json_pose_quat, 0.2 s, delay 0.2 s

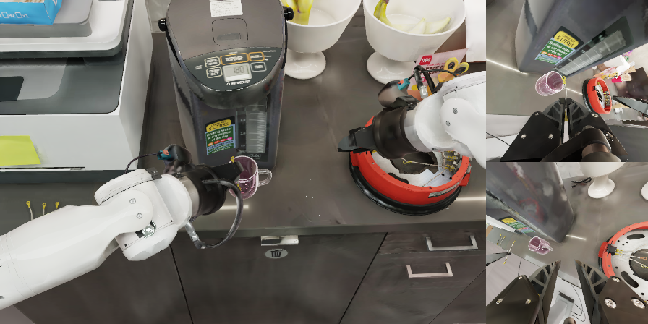R 523 -201 171, 41 45 -79, 33 -88 -33, 21. L 479 3 150, 60 -53 -61, 6 -73 69, 2. Camera 17 12 869, 57 -3 -82, -6 -100 0
{"right": {"position": [0.523, -0.201, 0.171], "rotation": [0.207, -0.939, -0.122, -0.248], "gripper": 0.021}, "left": {"position": [0.479, 0.003, 0.150], "rotation": [0.342, 0.885, 0.142, 0.282], "gripper": 0.002}}

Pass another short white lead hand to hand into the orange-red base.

{"right": {"position": [0.500, -0.165, 0.180], "rotation": [0.253, -0.937, -0.070, -0.230], "gripper": 0.026}, "left": {"position": [0.473, -0.050, 0.155], "rotation": [0.379, 0.866, 0.165, 0.280], "gripper": 0.000}}
